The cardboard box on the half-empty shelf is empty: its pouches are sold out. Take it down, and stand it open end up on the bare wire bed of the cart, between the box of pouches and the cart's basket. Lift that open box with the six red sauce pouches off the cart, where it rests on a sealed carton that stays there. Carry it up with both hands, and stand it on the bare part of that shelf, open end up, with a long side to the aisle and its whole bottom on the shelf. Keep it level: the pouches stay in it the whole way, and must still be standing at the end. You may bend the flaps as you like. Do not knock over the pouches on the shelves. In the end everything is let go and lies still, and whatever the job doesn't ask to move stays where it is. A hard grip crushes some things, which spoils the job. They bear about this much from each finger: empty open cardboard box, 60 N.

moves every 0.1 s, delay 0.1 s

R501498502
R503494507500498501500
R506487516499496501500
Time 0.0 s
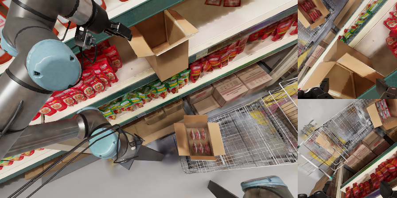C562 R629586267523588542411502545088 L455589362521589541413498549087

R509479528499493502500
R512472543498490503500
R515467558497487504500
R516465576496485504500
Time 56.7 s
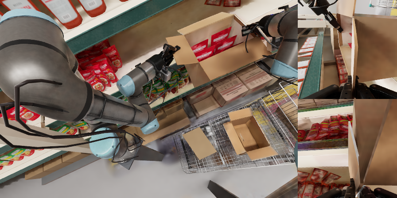C562 R583635392483564575403504476006 L507627372569523568479597489004

hold
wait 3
R496500505 L497500504500500499495
R494499510 L495500509
R491499515 L492499513501499498495
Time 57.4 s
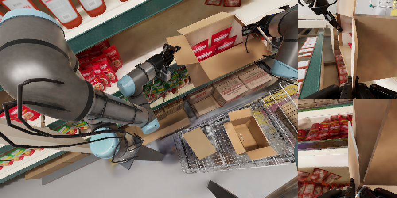C562 R583635393483564575403504476006 L506627373570522568480597489004

R489499519499499500494 L491499516
R489499521 L490499518501499497495
R488499522 L490499519501499497495
R490499519 L492499516
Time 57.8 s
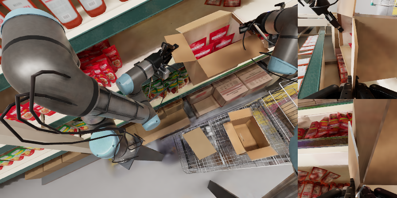C562 R581634397483564575403503475006 L504627376569521569481598489004

R490499519 L491499516
R490499519500499499494 L491500516500499498495
R490499517 L492500514
R490499518 L491500515
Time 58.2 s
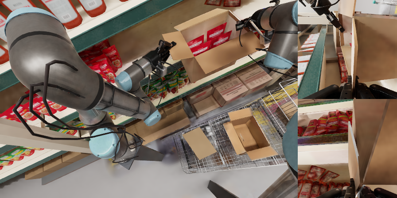C562 R578634402483564575403504475006 L502627380569519569483598490004

R489500519 L491500516501499498495
R490500517 L492500515
R490500518500499500493 L491500516
R489500519 L491500517
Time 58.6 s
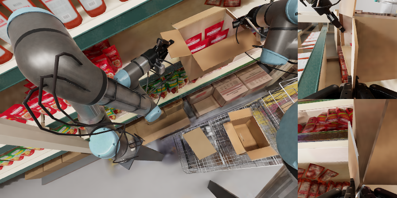C562 R576634406483564575403504474006 L500627384569518570485598490004

R490500517 L491499515
R489500518 L491500516500499499495
R489501519 L490500517
R488501520 L490501518
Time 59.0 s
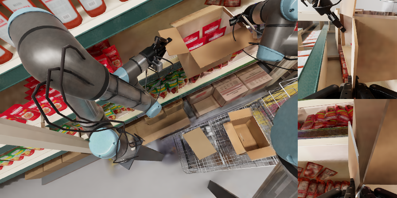C562 R574634411482564575404504474006 L497627388569517570485598490004

R487501521499499500493 L489501519
R489501518 L491501516
R489500518 L490501516500499499495
R488500519 L490501517
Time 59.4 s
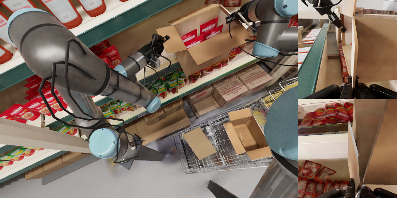C562 R571634415482565574404504473006 L495627392569517571486599490004

R488500520 L489501518
R487500521 L489500519
R487501521 L488500519
R487501522500499500493 L488501520500499499495
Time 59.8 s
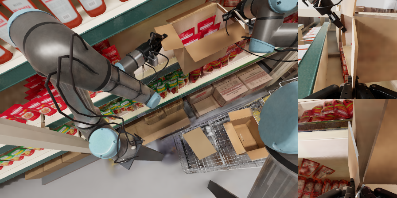C562 R569634419482565574404504473006 L493627396568516571487599490004

R489501518 L491501516
R489501518 L491501516
R489501518 L490501517
R488501520 L489500518
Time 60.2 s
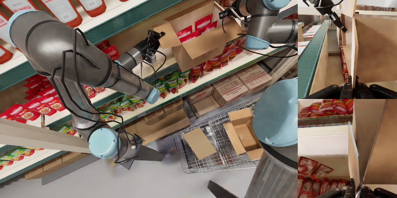C562 R566634424481565574404504472006 L490628401568516572488599490004

R489501517 L491500516
R489500517 L490501516
R489501518 L490501517
R488501519 L490501518
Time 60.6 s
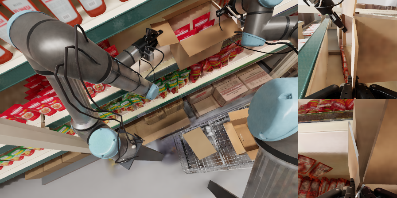C562 R564634428481565574404504472006 L488628404568516572488599490004

R490500517 L491501515500500499495
R489500517 L491501516
R489501518 L490501517
R488501519 L489501519
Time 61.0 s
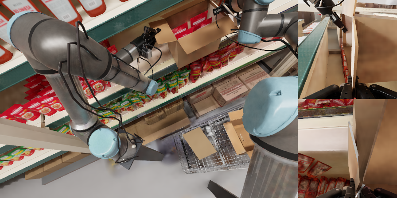C562 R561634432481565574404504472006 L485628408568515572488599490004

R490501517 L491501516
R489501517 L491501517
R489501518 L490501517
R488501519 L489501518
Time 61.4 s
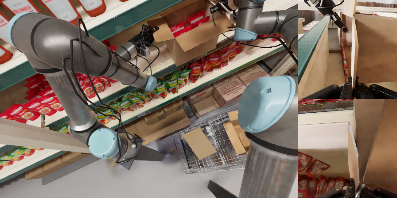C562 R559634437481565574404504472006 L483628413568515572489599490004

R488501519 L489501519
R488501519499499500494 L489501519
R490501515 L492501515
R491501514 L492501514
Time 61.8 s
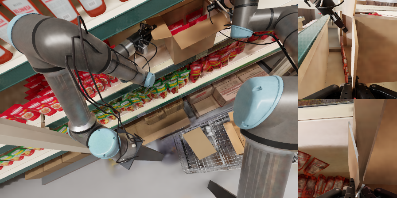C562 R556635441481565574404504471006 L480628417568515572489599490004

R492501513 L493502513
R492501513 L493502512
R492501512 L493502512
R493501512 L493502511
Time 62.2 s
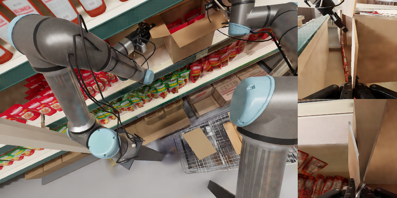C562 R554635444480565573404504471006 L479628420568515572489599490004

R493501511 L494501510
R494501510 L495501510
R494501509 L495501509
R495501508 L496501508
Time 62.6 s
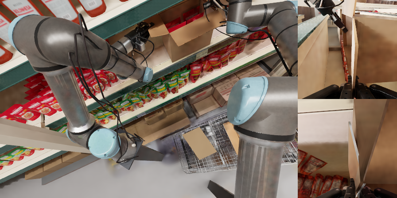C562 R553635447480565573404504471006 L477629423568515572489599490004

R495501507 L496501507
R496501506 L496501506
R496501505 L497501505
R497502504 L498502504
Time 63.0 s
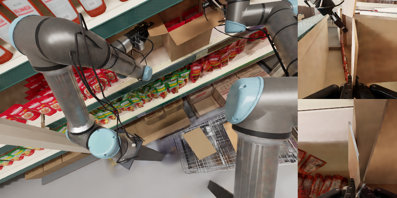C562 R552635448480565573404504471006 L476629424568515572489599490004

R498502504 L498502504
R498503504 L499503503
R498503503 L499503503
R498503503 L499503503
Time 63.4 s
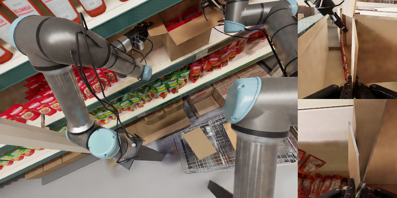C562 R552636449480565573404504471006 L476629425568515572489599490004

R498503503 L499503503
R498502503 L499503503
R498502503 L499502503
R498502503 L499502503
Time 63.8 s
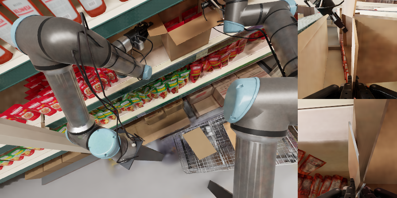C562 R551637450480565573404504471006 L476630426568515572489599490004

R498503503 L498502503
R497503503 L498503503
R497504503 L498503503
R498503502 L499502502
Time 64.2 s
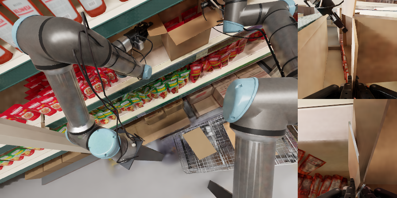C562 R551637451480565573404504471006 L475631426568515572489599490004

R499503502 L499501502
R499503501 L500501501
R499503501
R499503500
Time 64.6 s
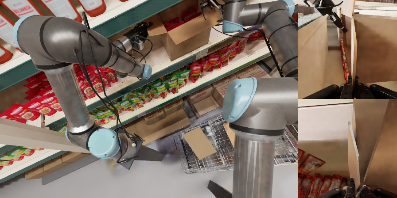C562 R551637451480565574404504471006 L475631427568515572489599490004

R499503500
R499503499
R499503499
R499502499
R499502499
R499502499
R499502499
R499502499
R499502499500500500533 L500500499499499500523
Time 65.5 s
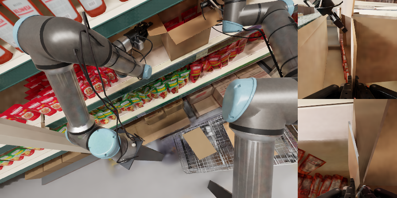C562 R551637451481565574404504471006 L475631427568515572489599490004

R499502499500500500533 L500500499499499500523
R499502499500500500533 L500500499499500500523
R499502499500500500533 L500500499500500500523
R503497496500500500522 L496499494500500500514
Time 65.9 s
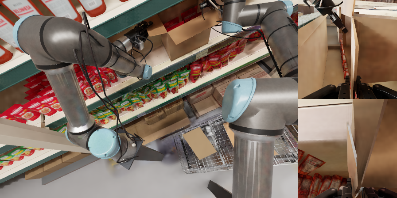C562 R550638451480565573404504471037 L475631427568515572489599490027

R505493492500500500506 L493498489
R505488489 L491497484
R506483487 L489497481
R506482485 L489496479
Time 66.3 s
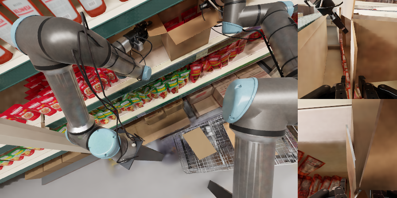C562 R550637449480565573404504471039 L474631424568515572489599490027

R506483486 L489497480
R507483485 L489496480
R507483485 L488496479
R508483486 L488496479
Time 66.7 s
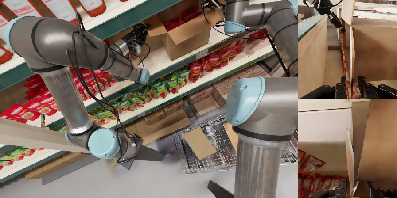C562 R551634446480565573404504471039 L471630419568515572489599490027

R508483486 L489497480
R508484487 L489497481
R507485488 L490497483
R507486489 L491497484
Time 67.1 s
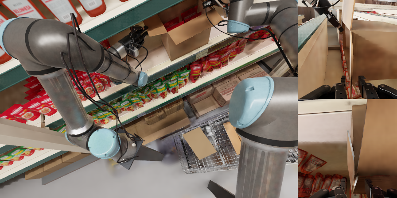C562 R553631442480565573404504471039 L469629414568515572489599490027

R506488492 L493498488
R506488492 L494498489
R506489493 L495499491
R506489493 L495499492
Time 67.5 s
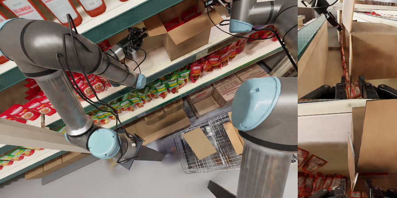C562 R554629440480565573404504471039 L467629411568515572489599490027

R507489493 L496499493
R507490494 L496500493
R506490494 L496500494
R506491495 L497500494
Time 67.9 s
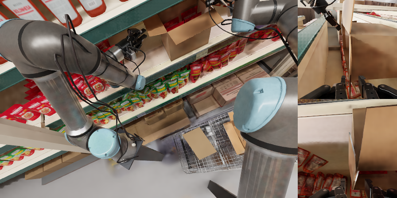C562 R555627439480565573404504471039 L466629410568515572489599490027

R506491495 L497499495
R505492496 L497499496
R505492496 L497499496
R505492497 L498499496
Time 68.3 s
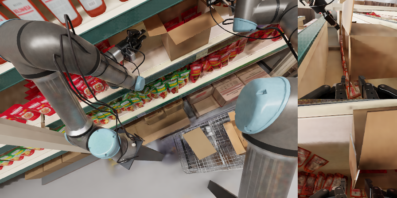C562 R556626438480565573404504471039 L465629409568515572489599490027

R505493497 L498500497
R504493497 L498500497
R504493497 L498500497
R504493497 L498500497
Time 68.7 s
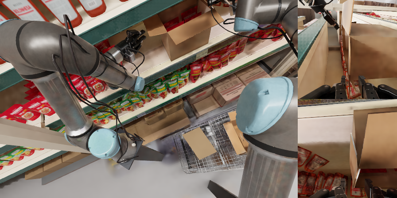C562 R556625437480565573404504471039 L465629408568515572489599490027

R504493497 L498499497
R504494497 L498499497
R504494497 L498499497
R504494497 L498499497
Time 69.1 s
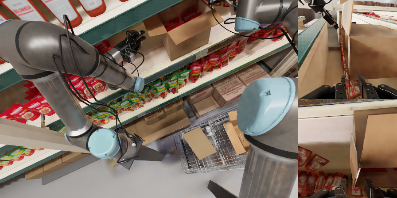C562 R557625436480565573404504471039 L465629407568515572489599490027

R504494497 L498500497
R504494497 L498500498
R504494498 L499500498
R503495498
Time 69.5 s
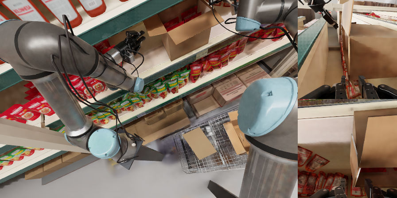C562 R557624436480565573404504471039 L464629407568515572489599490027

R503495499
R502496499
R502496500
R502496500
R502497500
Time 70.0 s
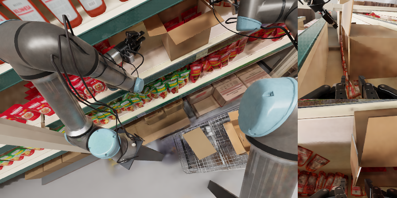C562 R557623436480565573404504471039 L464629406568515572489599490027

R501498500
hold
hold
hold
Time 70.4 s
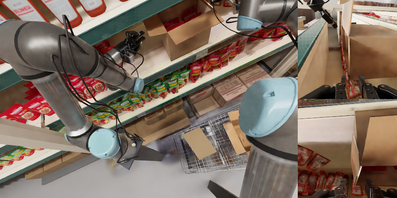C562 R558623435480565573404504471039 L464629406568515572489599490027

hold
hold
hold
hold
